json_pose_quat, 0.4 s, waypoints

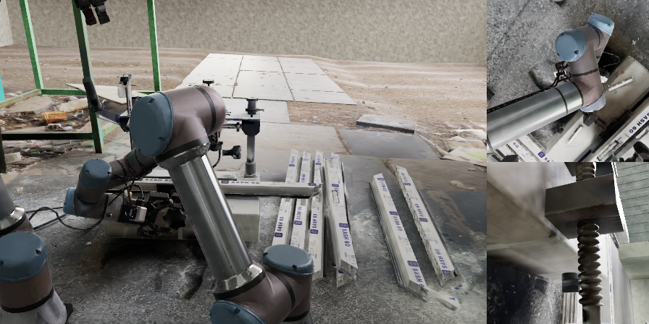R 316 6 142, 30 -89 -34, 1 -35 94, 87. L 261 158 714, 10 -25 -96, 78 63 -8, 87. Camera -765 -224 772, 93 2 -37, 3 -100 1
{"right": {"position": [0.316, 0.006, 0.142], "rotation": [0.562, 0.814, 0.092, 0.120], "gripper": 0.087}, "left": {"position": [0.261, 0.158, 0.714], "rotation": [0.101, 0.423, 0.896, -0.093], "gripper": 0.087}}

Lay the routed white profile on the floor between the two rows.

{"right": {"position": [0.304, 0.049, 0.203], "rotation": [0.312, 0.947, 0.028, 0.074], "gripper": 0.088}, "left": {"gripper": 0.088}}
